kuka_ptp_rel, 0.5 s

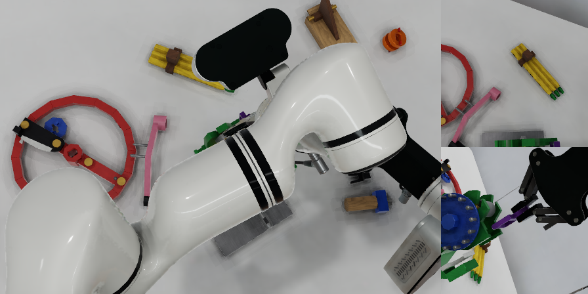R joints 6 88 -144 -90 68 -22 -88, 403 -119 170, 80 55 -26, 46 -28 84, 48. L joints -90 -117 117 53 -42 -96 -92, 401 2 177, 30 15 -94, 44 -90 0, 6. Camera 165 64 935, 27 -3 -96, -11 -99 0

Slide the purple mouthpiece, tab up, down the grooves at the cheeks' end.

R: PTP_REL {A1 0.03, A2 0.00, A3 -0.03, A4 0.06, A5 -0.09, A6 -0.07, A7 0.11}
R: GRIP(47.4)
L: PTP_REL {A1 0.97, A2 -0.18, A3 0.36, A4 0.03, A5 -0.06, A6 1.21, A7 0.61}
L: GRIP(0.0)
